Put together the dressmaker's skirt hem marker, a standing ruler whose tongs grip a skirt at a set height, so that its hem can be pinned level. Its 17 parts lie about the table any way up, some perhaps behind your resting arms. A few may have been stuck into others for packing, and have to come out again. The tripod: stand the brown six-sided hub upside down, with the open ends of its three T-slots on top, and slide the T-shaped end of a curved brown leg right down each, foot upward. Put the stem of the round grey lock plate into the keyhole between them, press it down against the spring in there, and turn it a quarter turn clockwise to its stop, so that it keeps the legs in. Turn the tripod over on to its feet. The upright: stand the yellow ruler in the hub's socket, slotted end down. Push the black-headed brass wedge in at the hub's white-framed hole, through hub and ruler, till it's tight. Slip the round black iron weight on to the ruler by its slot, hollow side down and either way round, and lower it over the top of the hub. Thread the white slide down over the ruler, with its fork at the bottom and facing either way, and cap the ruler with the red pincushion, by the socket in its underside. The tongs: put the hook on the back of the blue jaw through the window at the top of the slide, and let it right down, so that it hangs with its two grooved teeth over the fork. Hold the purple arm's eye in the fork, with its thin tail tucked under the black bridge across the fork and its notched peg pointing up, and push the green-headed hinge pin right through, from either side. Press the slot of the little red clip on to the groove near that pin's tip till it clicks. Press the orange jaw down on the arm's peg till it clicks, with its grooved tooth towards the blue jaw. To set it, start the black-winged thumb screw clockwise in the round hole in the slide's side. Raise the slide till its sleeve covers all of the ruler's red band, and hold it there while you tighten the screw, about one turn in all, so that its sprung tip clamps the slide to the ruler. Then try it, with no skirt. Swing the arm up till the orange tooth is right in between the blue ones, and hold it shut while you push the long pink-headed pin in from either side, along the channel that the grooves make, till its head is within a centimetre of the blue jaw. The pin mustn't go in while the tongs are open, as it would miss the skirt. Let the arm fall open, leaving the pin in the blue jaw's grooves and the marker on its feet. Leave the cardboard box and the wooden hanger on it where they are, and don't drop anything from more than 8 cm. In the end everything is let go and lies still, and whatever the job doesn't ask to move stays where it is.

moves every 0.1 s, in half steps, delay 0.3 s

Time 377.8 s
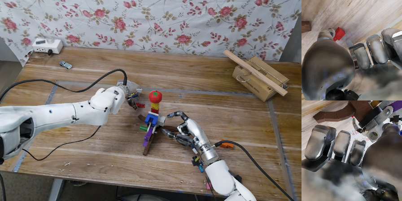C553 R517696364407500536464501407051e586661236 L484719407502600501502499600034e415623314

L504504500500500500476
L500504498500500500490
L500502498500500500490
L500502498500500500490
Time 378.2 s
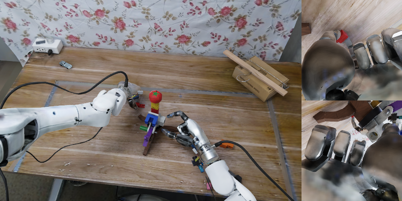C553 R517696364407500536464501407051e586661236 L486721407502600501502499600014e417624314

L502478498
L502452498
L500434504
L497428508
L496454506
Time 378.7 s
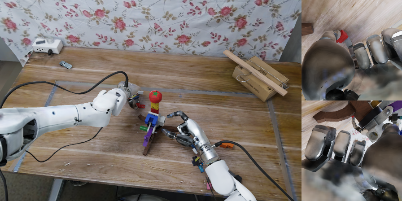C553 R517696364407500536464501407051e586661236 L486720406501600500502500600014e416623315

L496480506
L496496502
hold
hold
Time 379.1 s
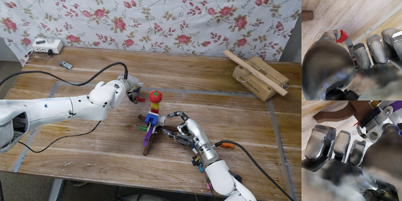C553 R517696364407500536464501407051e586661236 L486710406502600501502499600014e412618316

hold
R526484502
R554466503
R576452505
R580448505
R591440506
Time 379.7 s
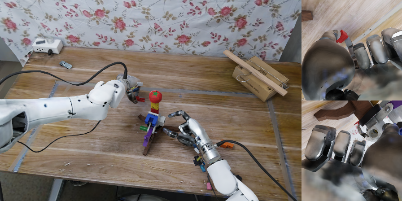C553 R522693365407500536464500407051e589659235 L486709407502600501502499600014e412618316

R601432508
R605426511
R601426512
R585426519
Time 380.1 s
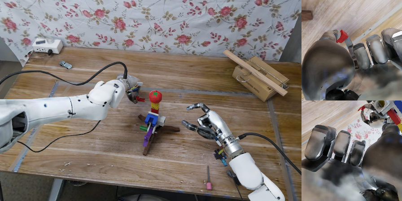C553 R540681366407499536464500407051e599651233 L486709407502600501502499600014e412618316

R572428524
R536436536
R505440546
R490460529
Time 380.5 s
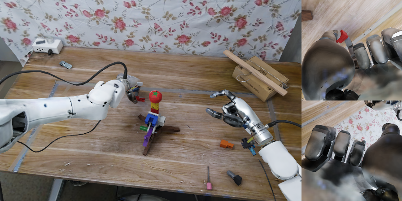C553 R556667369407499536464500407051e606643234 L486709407502600501502499600014e412618316

R493480510
hold
hold
hold
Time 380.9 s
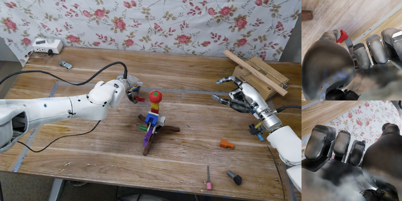C553 R559658375407500536464501407051e608640237 L486709407502600501502499600014e411617315

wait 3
L487470481500504498490
L475438459500508496490
L463418454502510496490
L459416455504510496490
L464414442504516494490
L471412428503524492490
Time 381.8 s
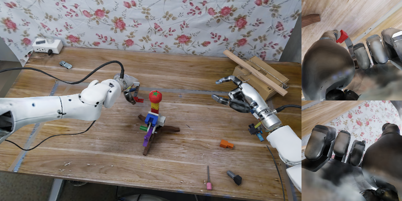C553 R558658375407500536464501407051e608640237 L483700399504600500507500600014e401612312

L486416411505536490490
L496424400507544488490
L512444397507546486490
L520458403509548487490
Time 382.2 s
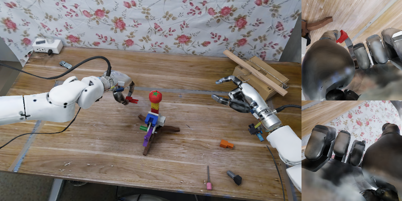C553 R558658375407500536464501407051e608640237 L480685386509600501522497597014e387604304

L536478402509550491490
L546490405508548494490
L564506404508550496490
L574518403508550499490
